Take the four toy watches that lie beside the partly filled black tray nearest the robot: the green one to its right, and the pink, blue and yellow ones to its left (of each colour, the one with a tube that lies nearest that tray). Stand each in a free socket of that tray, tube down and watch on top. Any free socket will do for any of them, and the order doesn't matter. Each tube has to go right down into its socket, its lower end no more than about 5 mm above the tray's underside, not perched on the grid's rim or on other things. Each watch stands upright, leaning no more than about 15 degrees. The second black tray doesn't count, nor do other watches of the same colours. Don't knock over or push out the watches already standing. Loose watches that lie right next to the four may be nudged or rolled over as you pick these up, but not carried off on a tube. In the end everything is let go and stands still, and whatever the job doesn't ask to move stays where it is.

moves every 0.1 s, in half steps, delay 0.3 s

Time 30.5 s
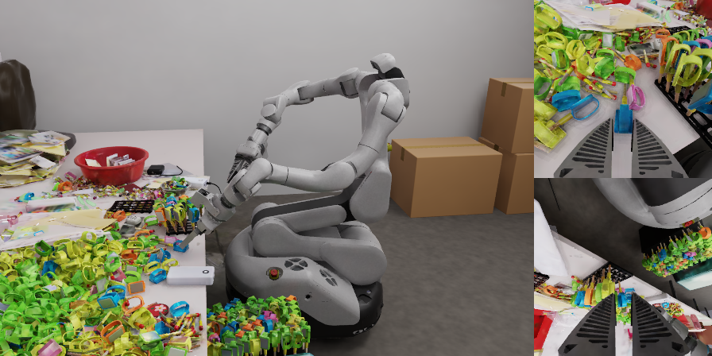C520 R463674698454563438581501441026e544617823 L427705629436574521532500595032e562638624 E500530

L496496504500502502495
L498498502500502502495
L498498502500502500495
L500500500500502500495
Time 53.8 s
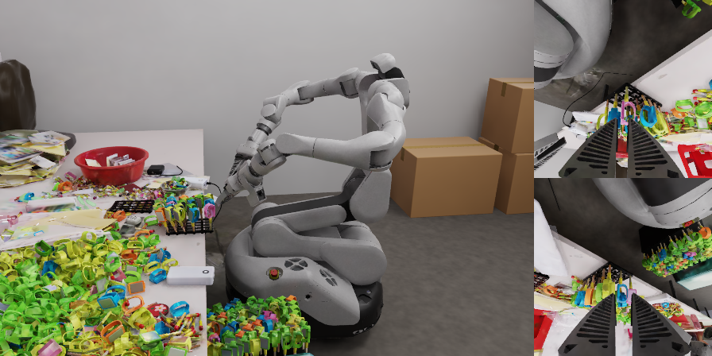C520 R463674698454563438581501441026e544617823 L457676656446568550432501426016e584598594 E500530

L535518486500502494500
L515510491
L504504498
hold
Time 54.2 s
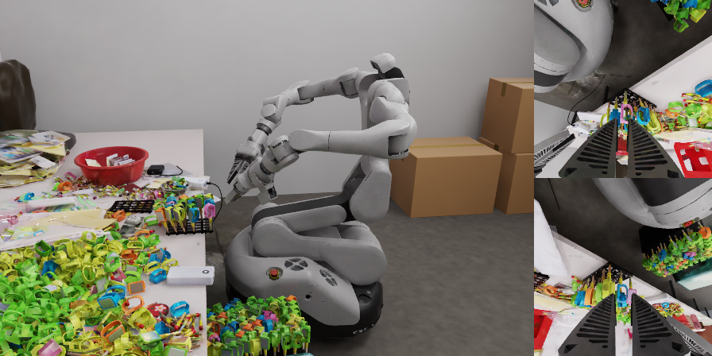C520 R463674698454563438581501441026e544617823 L465672649446567550433501426016e592589593 E500530

hold
hold
hold
hold
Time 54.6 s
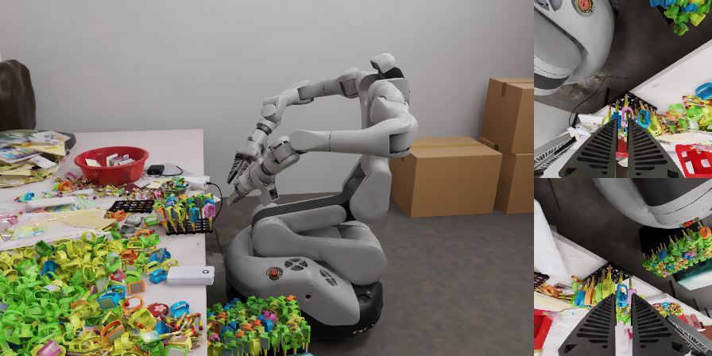C520 R463674698454563438581501441026e544617823 L467673648447568551432502427016e593588593 E500530

hold
hold
hold
hold
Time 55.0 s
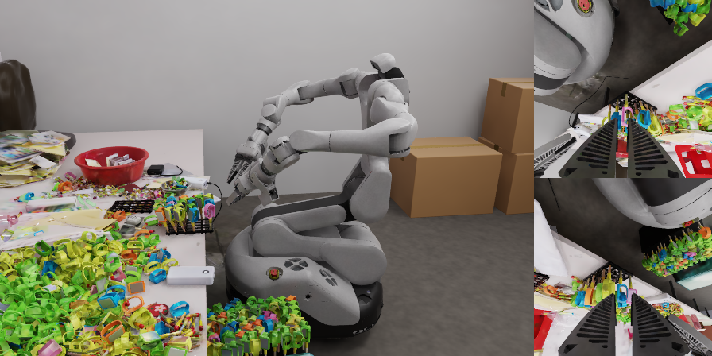C520 R463674698454563438581501441026e544617823 L467673648447568550432502427016e593588593 E500530

hold
hold
hold
hold
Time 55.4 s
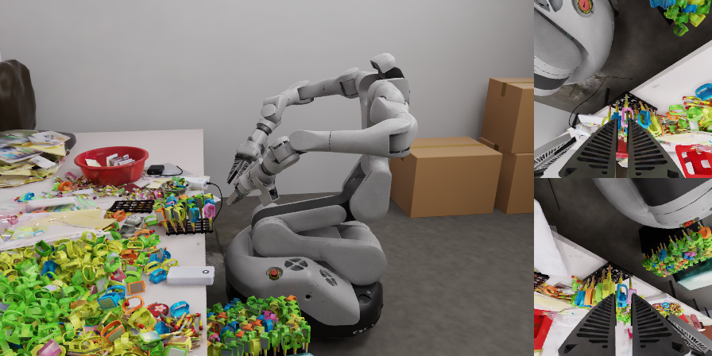C520 R463674698454563438581501441026e544617823 L467673648447568550432502427016e593588593 E500530

done
